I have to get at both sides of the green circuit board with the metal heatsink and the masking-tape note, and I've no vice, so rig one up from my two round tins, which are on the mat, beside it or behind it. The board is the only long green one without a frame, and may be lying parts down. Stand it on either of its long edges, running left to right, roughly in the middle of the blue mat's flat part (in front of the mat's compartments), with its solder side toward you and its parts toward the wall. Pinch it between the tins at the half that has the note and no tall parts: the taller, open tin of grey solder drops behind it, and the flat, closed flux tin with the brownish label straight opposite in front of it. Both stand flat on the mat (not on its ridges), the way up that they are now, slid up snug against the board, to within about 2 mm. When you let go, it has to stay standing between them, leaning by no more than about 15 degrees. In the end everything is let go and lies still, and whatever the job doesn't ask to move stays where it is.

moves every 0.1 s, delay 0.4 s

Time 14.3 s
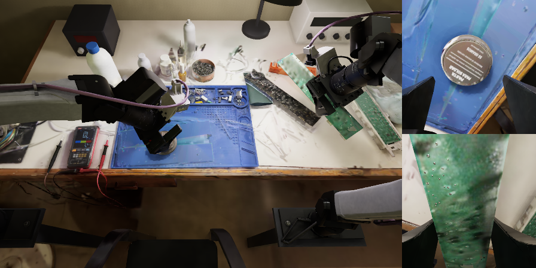C562 R590631343497593537583482552059 L473645325544586525550499413086

R478510494507496490490 L486478508502502492500
R478509495508496490490 L484475509502502491500
R476509497511496488490 L482474509503503489500
R480510496508497489490 L483475508503503491500
R481510496509497488490 L482474508503504490500
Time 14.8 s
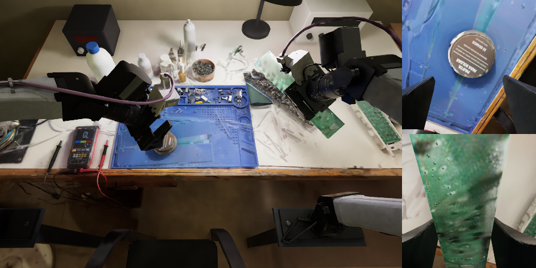C562 R574629343497585552573466560059 L468641327551583525548497412086

R478508499512497487490 L481474508503505488500
R483509497510498489490 L482478506502504490500
R483509497511498488490 L482476506502505490500
R480508499513497487490 L483475505503506488500
R483508498511497488490 L485478505503505490500
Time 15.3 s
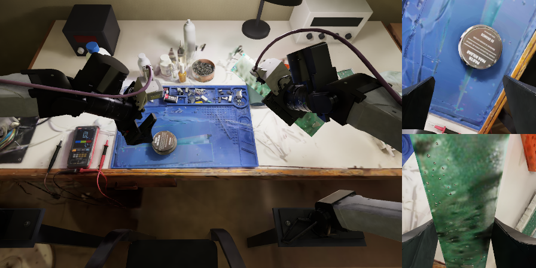C562 R560628343496575566561449561059 L462637329560576524544494410086

R484510498511497486490 L485476504503505489500
R480513499512496484490 L485476504503506488500
R485514498509497485490 L485479503502505490500
R485515498510496483490 L486478503503506489500
R481512500514495483490 L488478502503507487500
